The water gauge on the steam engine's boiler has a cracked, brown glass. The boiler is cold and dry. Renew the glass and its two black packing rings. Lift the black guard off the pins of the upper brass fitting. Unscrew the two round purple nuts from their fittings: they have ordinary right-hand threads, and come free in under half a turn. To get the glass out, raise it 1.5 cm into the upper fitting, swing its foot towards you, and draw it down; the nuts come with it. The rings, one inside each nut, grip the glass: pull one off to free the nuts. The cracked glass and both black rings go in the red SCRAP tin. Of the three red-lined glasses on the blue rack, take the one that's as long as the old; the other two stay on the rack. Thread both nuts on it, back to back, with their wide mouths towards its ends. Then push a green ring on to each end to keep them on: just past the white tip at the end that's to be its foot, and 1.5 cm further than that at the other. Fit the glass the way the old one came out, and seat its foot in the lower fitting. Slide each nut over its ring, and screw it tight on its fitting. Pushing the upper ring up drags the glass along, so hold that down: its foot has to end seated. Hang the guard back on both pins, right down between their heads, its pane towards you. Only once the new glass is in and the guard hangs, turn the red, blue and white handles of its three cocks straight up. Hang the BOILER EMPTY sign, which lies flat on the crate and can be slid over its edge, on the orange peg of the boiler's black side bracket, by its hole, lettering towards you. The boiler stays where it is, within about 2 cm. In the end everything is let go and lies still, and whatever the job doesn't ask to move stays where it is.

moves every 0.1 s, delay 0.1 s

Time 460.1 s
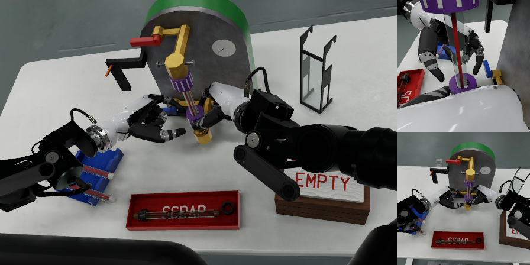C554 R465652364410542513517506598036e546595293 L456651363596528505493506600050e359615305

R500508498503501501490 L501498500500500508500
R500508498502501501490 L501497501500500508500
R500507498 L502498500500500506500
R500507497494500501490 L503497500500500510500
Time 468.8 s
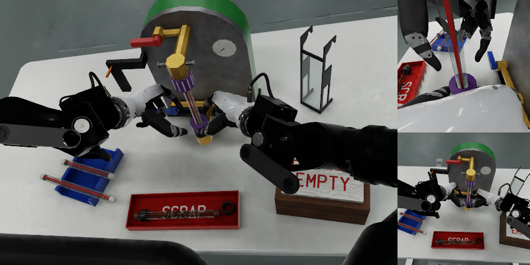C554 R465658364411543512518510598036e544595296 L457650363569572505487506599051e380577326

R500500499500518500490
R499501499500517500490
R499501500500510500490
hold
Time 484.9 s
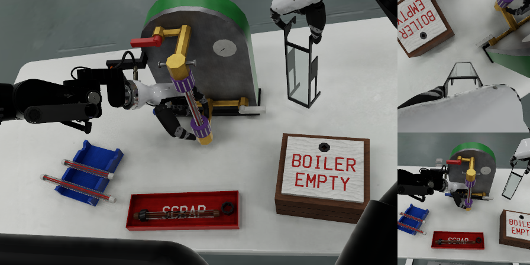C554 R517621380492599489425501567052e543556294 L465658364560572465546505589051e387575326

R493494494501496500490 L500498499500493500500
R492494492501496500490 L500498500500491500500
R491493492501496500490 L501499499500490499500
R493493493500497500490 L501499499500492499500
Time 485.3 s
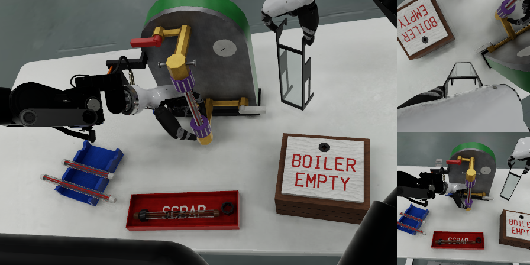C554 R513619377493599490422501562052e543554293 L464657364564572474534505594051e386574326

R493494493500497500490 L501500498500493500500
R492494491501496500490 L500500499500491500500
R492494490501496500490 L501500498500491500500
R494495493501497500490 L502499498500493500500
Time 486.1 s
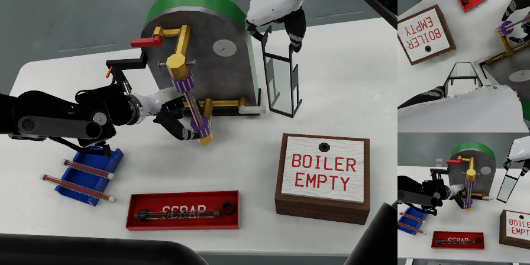C554 R507615370494599489416501554052e544550289 L464657364568572491509505600051e388575326

R492495492501496500490 L502502498500493499500
R494496491501496500490 L502502498500491500500
R492495490501496500490 L503503497499491500500
R494496492500497500490 L504502497499493500500
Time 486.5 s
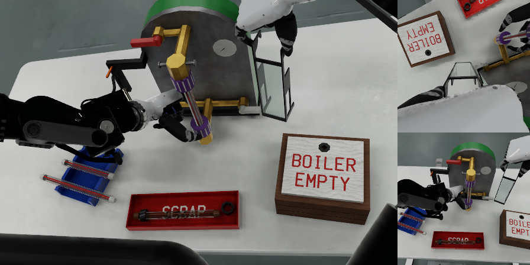C554 R503614366494599489413500549052e545548288 L464657364569572500496504600051e390576326

R493495491500497500490 L502501498499497500500
R493496490500496500490 L502500499
R492495490501496500490
R494496491501497500490 Le505495500
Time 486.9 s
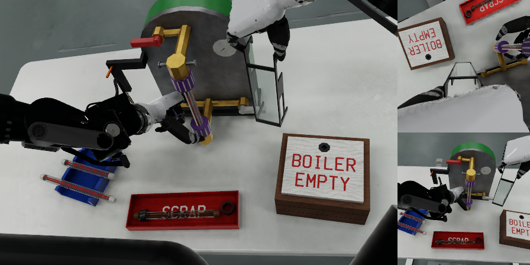C554 R500613362495599489410500544052e545546286 L465658363569572501493505600051e392576326

R493496491501497500490 Le505494500
R492496490501496500490
R491496489501495500490
R494497492500496500490
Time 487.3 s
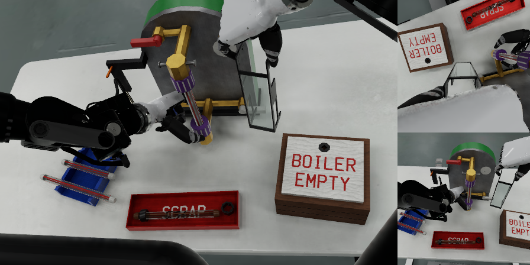C554 R496611358495599489408500539052e545545284 L465657363569572501493505600051e393575326

R494497492500497500490e497493496 L499501500500499500467
R492496490501497500490e497492495 L500500500500500500467
R488494489501495500490 L500500499500500500488
R492496491501496500490 L500500500500500500491
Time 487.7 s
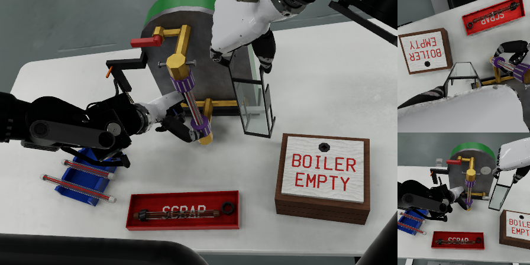C554 R493610354496599489406500535052e545543283 L465658363569572501493505600036e393575326

R493497491501496500490 L500500500500504500491
R492497491500496500490 L500500500500508500491
R491496491500496501490 L499500500500509500490
R492497491500497501490 L500500500500508500490
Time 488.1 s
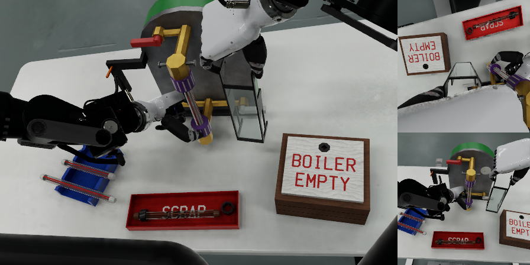C554 R490609351497599489405500530052e545542282 L465658363569572495502505600036e391574326

R493498491501497500490 L500500500500507500490
R494498493501497500490 L500500500500507500490
R494497494 L499500500500506500490
R495498494500498500490 L499500500500505500490
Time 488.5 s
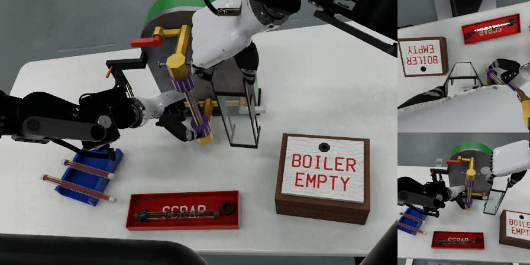C554 R487609348497599490403500526052e545541281 L465658363568572488512505599036e389574326

R495498494500497500490 L500500500500505500490
R496498495e496494498 L500500500500505500490
R496499496e496494498 L499500500500503500490
R495498497501498500490 L499500500500503500490
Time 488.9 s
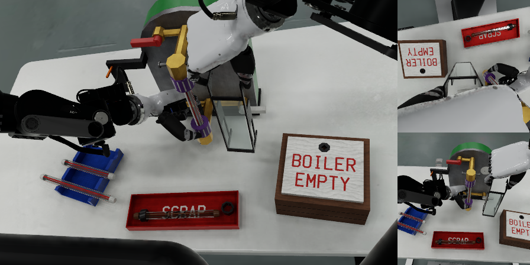C554 R485608346497599489403500524052e544540280 L465658363567572484518505598036e388574326

R495499497 L500500500500503500490
R495499497500498500490 L500500500500503500490
R495499497 L500500500500503500490
R496500497500498500490 L500500500500503500490
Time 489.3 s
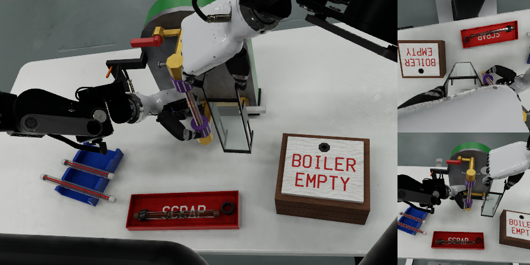C554 R484608345497599490402500522052e544539280 L465658363566572481523505597036e388574326

R496500497
R496500497 L499500500500502500490
R497500497500498500490 L500500500500503500490
R497499497 L500500500499503500490
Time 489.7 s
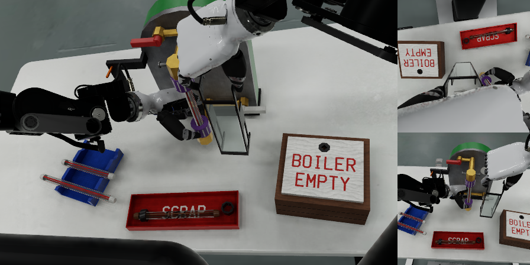C554 R482608344497599489402500520052e543538280 L465658363566572479526505597036e387574326

R496499498e495495499 L500500500499503500490e495504500
R496500497501499500490e495495499 L500500500500503500490e495504500
R495499497 L500501500500503499490
R497499497500498500490 L500500500500503499490
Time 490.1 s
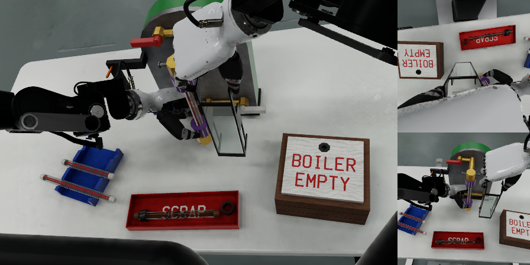C554 R481607343497599490402499519052e542537280 L465658364565572476529505596036e386575326

R499500499
L500500500500509500490
L500500500500516500490
L500500501500518500490
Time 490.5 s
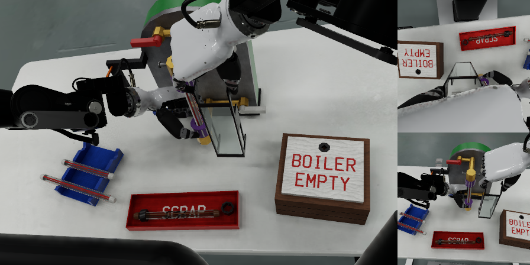C554 R481607343498599490402500518052e542537280 L465658364562572469540505591036e386575326

L500501500500518500490
L500501500501511500490
L500501500500503500490
hold
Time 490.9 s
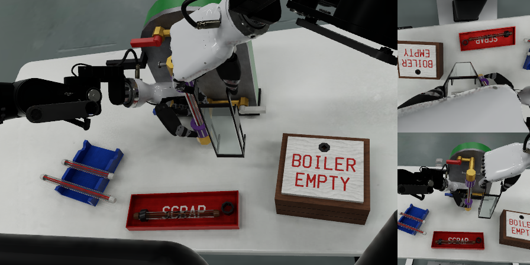C554 R481607343498599490402499518052e542537280 L465658364556572459554505584036e387576326

hold
hold
L500500500500500500526
L500500500500500500526
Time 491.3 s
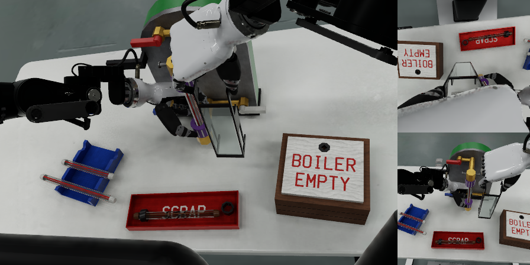C554 R481607343498599490402499518052e542537280 L465658364556572459554505584039e387576326

L500501500500500500514
L500501500500500500505
hold
hold
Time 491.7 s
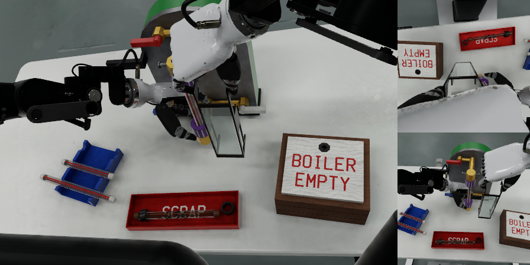C554 R481607343498599490402499518052e542537280 L465658364556572459554505584050e386575326

hold
L496495501500495500500
L493491502500489500500
R494500500 L493489502500489500500
R488500501 L495491501500492500500
R485501501 L496492501500493500500
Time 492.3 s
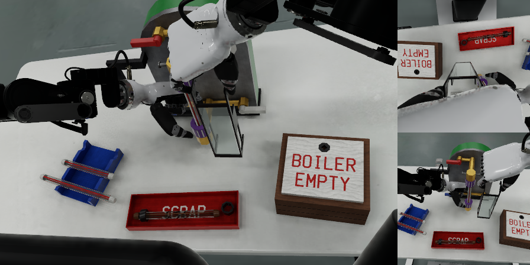C554 R478607343497599490402499518052e541537281 L463655364561572468542505591050e384573326

R486501501 L496493501500493500500
R486501502 L496493502500493500500
R486500503 L496493502500493500500
R486500502501500500490 L496493501501493500500
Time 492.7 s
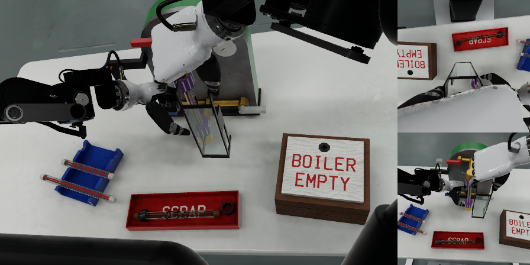C554 R472607344497599490402499518052e538537284 L461653365564572474532506595051e382571325

R487501502 L496493501500493500500
R488501503 L494491499498494498510
R488501505 L492488498498495496510
R489501507 L490487498497494495507
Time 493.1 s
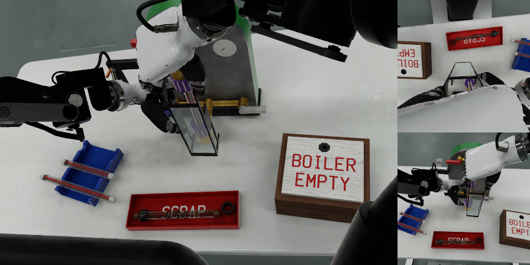C554 R467607345497600491402499518052e534536286 L459649364568570479524506597057e379569324

R489502506 L490487499496494495500
R493502504 L493491500498496496500
R496502507501500499490 L493491499498496496510
R498501511 L492489497497495495510
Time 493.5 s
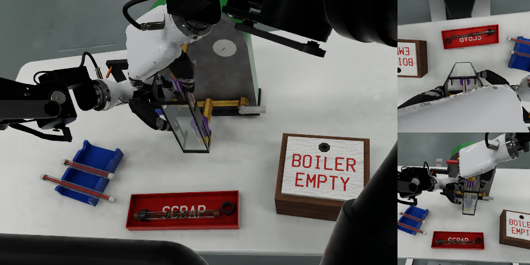C554 R464608348497600491402499518052e531537289 L456645364574565481517509598062e373567323

R499501513 L491488498497494495506
R499501513 L491487499497494495500
R499501509 L493490499497496497500
R500501506 L492491499497495497510
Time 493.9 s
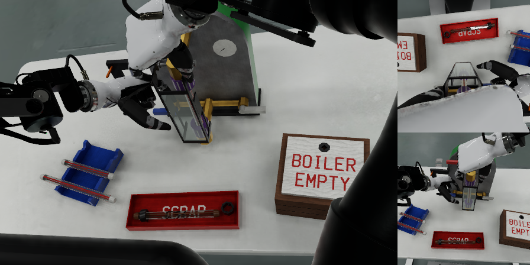C554 R464608353498600492402499518052e529538291 L452641363579559484511513599065e368566321

R500501506 L492489498497495496510
R500501506 L491487499497494495506
R500501506 L491487499497494495500
R501501504 L493491499498496496500
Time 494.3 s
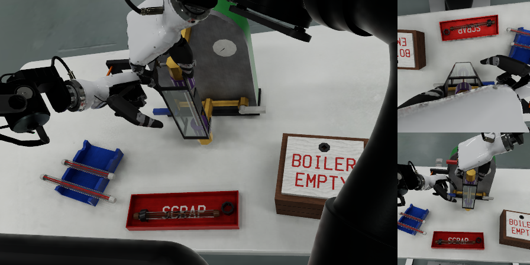C554 R464608355498600492402499518052e528539293 L449637362584553487504518598071e363565319

R501501504 L493490499498496496510
R501500505 L492488498497495496510
R501500507 L491488499496494495506
R500501507 L491487499497494495500
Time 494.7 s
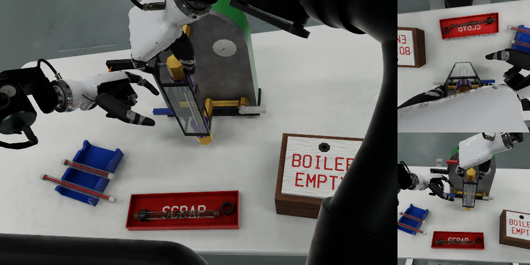C554 R465608357498600492402499518052e527540294 L446633362587548491498522598078e359564316

R500501504 L493491499498496497500
R500501503 L493490499498496497509
R500500504 L493488499497495495509
R500501504 L492487500497494495505
